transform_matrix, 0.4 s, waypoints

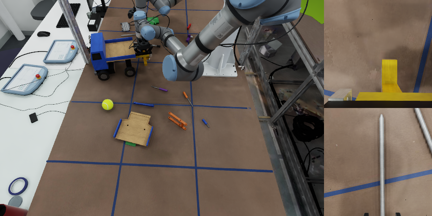R 571 -224 105, -1 1 -100, -22 -97 0, 41. L 548 14 77, -1 -1 -100, 97 23 -1, 21. Camera 379 1118 998, 2 -57 -82, -100 -3 0
right matrix: 0.975 -0.223 -0.014 0.571 -0.223 -0.975 0.008 -0.224 -0.015 -0.004 -1.000 0.105; gripper: 0.041
left matrix: -0.232 0.973 -0.012 0.548 0.973 0.232 -0.009 0.014 -0.006 -0.014 -1.000 0.077; gripper: 0.021

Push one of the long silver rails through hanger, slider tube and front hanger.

right matrix: 0.975 -0.223 -0.013 0.571 -0.222 -0.975 0.008 -0.224 -0.015 -0.005 -1.000 0.105
left matrix: -0.230 0.973 -0.015 0.543 0.973 0.230 -0.007 0.014 -0.004 -0.016 -1.000 0.076; gripper: 0.000
